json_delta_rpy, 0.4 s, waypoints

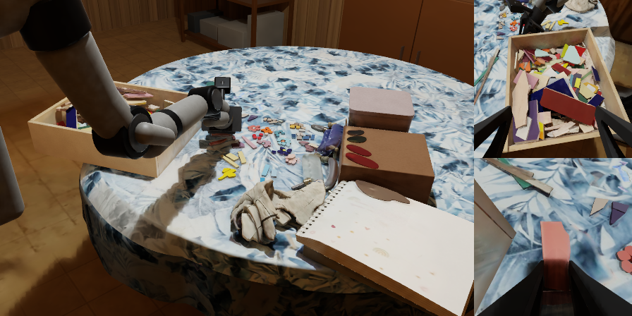R 596 33 18, 52 55 -65, 72 -70 -1, 26. L 354 324 251, 26 -75 -61, -95 -32 -1, 89. Camera -146 -783 605, 59 61 -53, 72 -70 1

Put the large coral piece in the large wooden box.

{"right": {"position": {"x": -17.1, "y": 6.2, "z": 122.4}, "rotation": {"roll": 0.0, "pitch": 2.6, "yaw": 11.4}, "grip": 0.00}, "left": {"position": {"x": 0.0, "y": -0.1, "z": 0.0}, "rotation": {"roll": 0.0, "pitch": 0.0, "yaw": -0.1}}}
